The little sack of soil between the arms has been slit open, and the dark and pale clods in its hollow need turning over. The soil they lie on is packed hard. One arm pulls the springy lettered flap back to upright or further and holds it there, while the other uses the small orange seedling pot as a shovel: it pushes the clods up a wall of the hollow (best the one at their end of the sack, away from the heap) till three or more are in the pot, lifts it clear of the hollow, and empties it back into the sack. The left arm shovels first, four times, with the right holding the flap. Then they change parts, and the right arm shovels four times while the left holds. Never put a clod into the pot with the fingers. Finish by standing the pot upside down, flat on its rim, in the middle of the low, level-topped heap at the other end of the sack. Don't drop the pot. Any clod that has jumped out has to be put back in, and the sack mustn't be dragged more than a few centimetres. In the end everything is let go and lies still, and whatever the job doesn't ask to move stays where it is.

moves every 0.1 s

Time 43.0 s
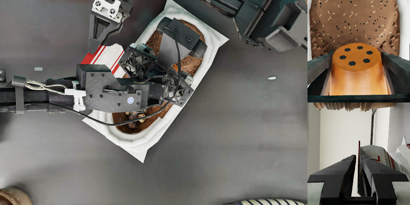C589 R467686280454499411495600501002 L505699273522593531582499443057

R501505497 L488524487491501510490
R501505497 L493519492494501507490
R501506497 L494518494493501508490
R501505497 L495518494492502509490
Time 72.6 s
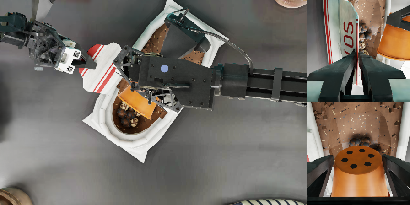C589 R498691264502600503579500439057 L468689274574564479555425463001

R505501505519498484490
R510500512519499485490
R513499517519499485490
R519499526518499486490
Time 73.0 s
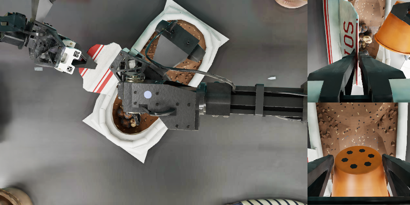C589 R502689269518596524580500440057 L468689274574564479555425463001

R523500532516499487490
R522509530511500491490
R522519527507500493490
R516523520504500496490
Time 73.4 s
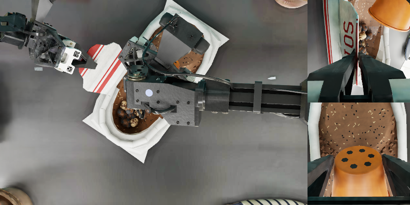C589 R507693277525590534580500440057 L468689274574564479555425463001

R510523512502500498490
R502520500498500502490
R497521493494499503490
R495520489491500505490
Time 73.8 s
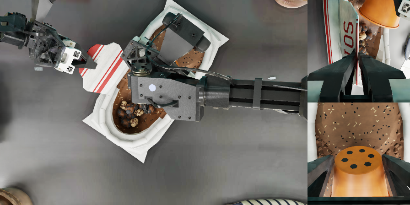C589 R506698276521593530580501440057 L468689274574564479555425463001

R494519488490500506490
R494519488490500506490
R494516488489499506490
R494515488489499506490
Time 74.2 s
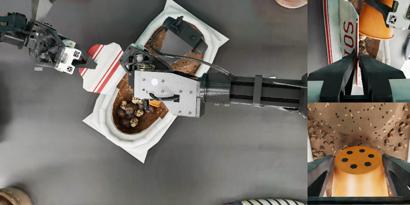C589 R502704271512598517580501440057 L468689274574564479555425463001

R494515488489499507490
R494513488489500507490
R494510487489499507490
R494508487489499508490
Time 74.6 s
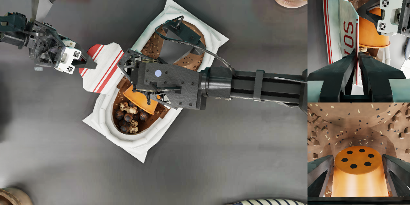C589 R499708266503600503580499440057 L468689274574564479555425463001

R493507487489499508490
R493507487489500508490
R493506486488500508490
R493504487488500508490
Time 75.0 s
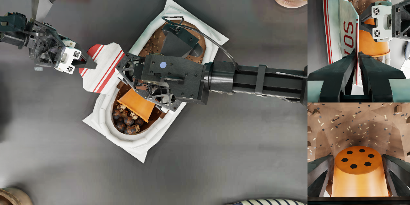C589 R496710261493599488580499440057 L468689274574564479555425463001

R494502487489500508490
R495500490489500508490
R497499492488500508490
R499498495488500509490
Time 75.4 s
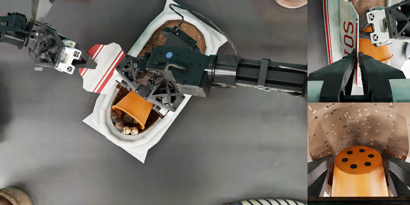C589 R493710257483595474581498441057 L468689274574564479555425463001

R501497497488501509490
R501495497488501509490
R502494499488501508490
R506491503489500508490
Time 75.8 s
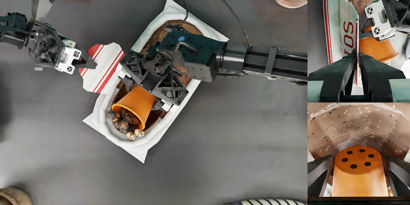C589 R493708256473588460581498441057 L468689274574564479555425463001

R508488507489500508490
R512478512491501506490
R516469516493501503490
R515458514497500501490
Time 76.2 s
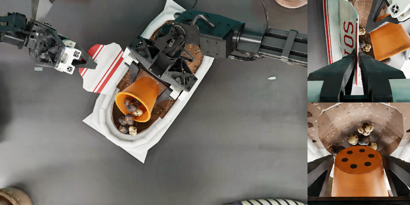C589 R495699261467582453581498441057 L468689274574564479555425463001

R513451511
R507466504
R502483502
R501496501
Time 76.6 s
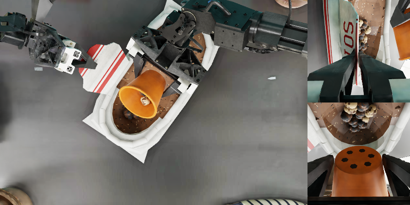C589 R498689263467581452581498442057 L468689274574564479555425463001

R500499501
R500498501
R500498501
R500498501
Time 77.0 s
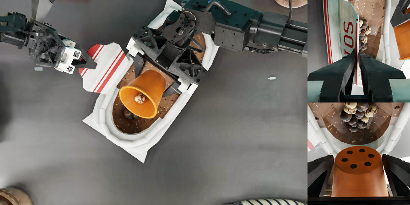C589 R498689263468581452581498442057 L468689274574564479555425463001

hold
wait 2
R500507501506500495490
R500513502513501491490
R500514500517500488490
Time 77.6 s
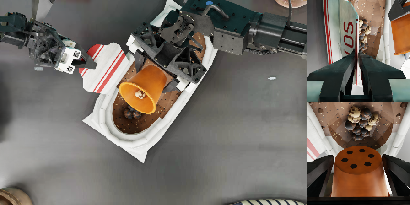C589 R498690265472587461579498439057 L468689274574564479555425463001

R499514495518498486490
R499512495518497486490
R500512496518497485490
R500509497519497484490
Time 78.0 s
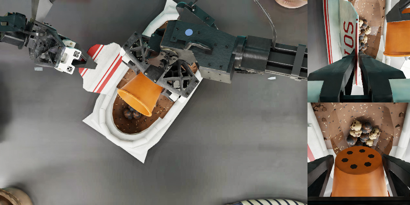C589 R498691265486597481579500438057 L468689274574564479555425463001

R500508496519498484490
R501506498519498484490
R502505499519497484490
R503503502519498484490
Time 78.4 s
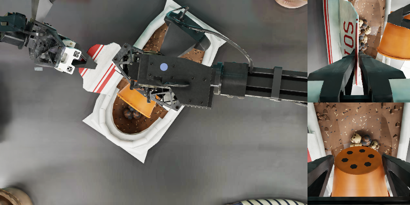C589 R498690265502600503579500438057 L468689274574564479555425463001

R505502504519498484490
R510501510519498484490
R514500516519498485490
R520502526517499486490
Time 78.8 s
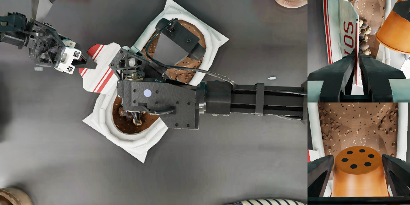C589 R502688269518595524579501439057 L468689274574564479555425463001

R524504531515499487490
R523513529511499490490
R522522527507499492490
R515525517503499496490
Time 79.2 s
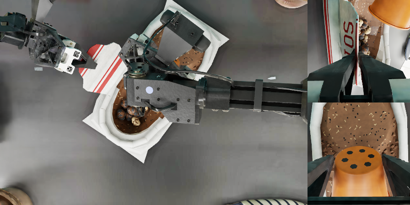C589 R507692278525590534580501439057 L468689274574564479555425463001

R508525508501499498490
R501523498497499501490
R497523491494499503490
R495524487491500504490
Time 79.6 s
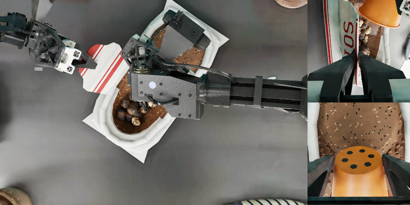C589 R506698277520593530580502440057 L468689274574564479555425463001

R494523486490500505490
R494521486489499506490
R494521486489499506490
R494519486489499506490
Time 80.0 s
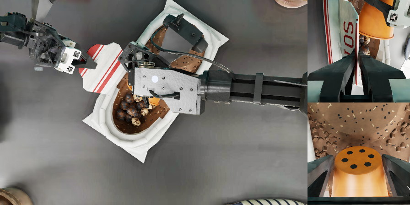C589 R502703271511598516579501439057 L468689274574564479555425463001

R494517485489499506490
R493515484489499506490
R493513484489498507490
R493513484489498507490
